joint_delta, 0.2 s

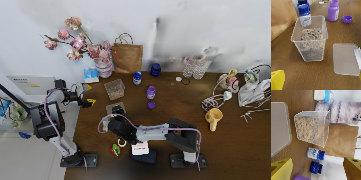R joints 74 109 62 15 52 -66, 253 102 139, 90 28 -33, 30 14 94, 64. L joints 18 101 62 -37 67 77, 363 270 141, 38 -84 -38, -92 -40 -4, 94. Camera -141 16 977, 54 -2 -84, 0 -100 3

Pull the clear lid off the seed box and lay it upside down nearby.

R503499501502502504501 L500497499503513496501
